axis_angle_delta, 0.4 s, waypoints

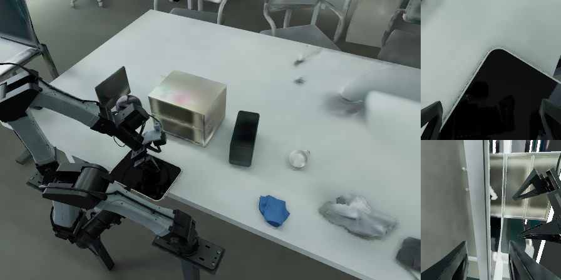R 77 18 8, 98 -3 -19, 19 -1 98, 42. L 225 -15 54, 19 -57 -80, -87 -48 13, 98. Camera -319 -480 906, 61 29 -74, 42 -91 0

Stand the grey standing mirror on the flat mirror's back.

right position: 0.0 0.0 0.0; rotation: -0.95 -0.30 0.00 0.1; gripper: 4.2
left position: 0.7 0.2 1.3; rotation: -0.19 -0.41 0.89 2.4
